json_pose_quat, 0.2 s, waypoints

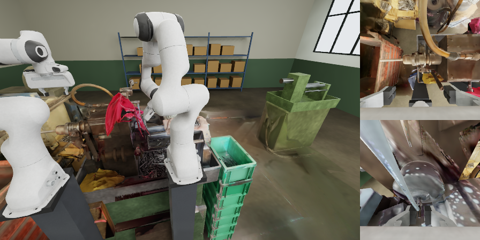R 390 -113 73, -14 71 -69, 98 0 -19, 12. L 326 307 320, -1 0 -100, 0 -100 0, 78. Camera -572 -175 570, 86 -19 -47, -22 -98 0
{"right": {"position": [0.390, -0.113, 0.073], "rotation": [0.331, -0.675, -0.626, -0.207], "gripper": 0.012}, "left": {"position": [0.326, 0.307, 0.320], "rotation": [0.000, 1.000, -0.002, -0.003], "gripper": 0.078}}

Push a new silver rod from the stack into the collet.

{"right": {"position": [0.389, -0.114, 0.075], "rotation": [0.332, -0.675, -0.626, -0.207], "gripper": 0.014}}
